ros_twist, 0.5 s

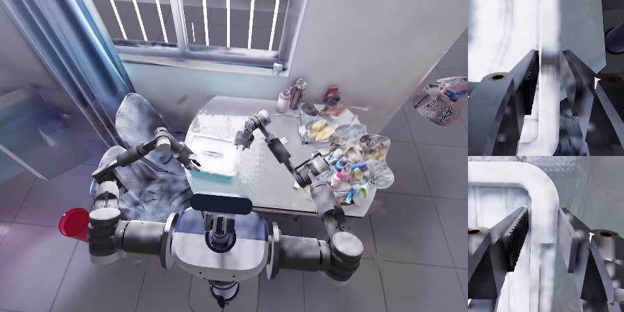R 619 -24 195, 27 12 -96, -8 -99 -14, 27. L 475 196 184, 4 -39 -92, -99 11 -9, 21. Camera -194 -41 1428, 52 3 -85, 9 -100 2

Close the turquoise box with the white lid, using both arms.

right_twist: {linear: {x: 0.000, y: 0.000, z: -0.005}, angular: {x: 0.01, y: 0.03, z: -0.01}}
right_gripper: {position: 0.016}
left_twist: {linear: {x: 0.000, y: 0.000, z: 0.000}, angular: {x: -0.01, y: 0.04, z: 0.01}}
left_gripper: {position: 0.010}
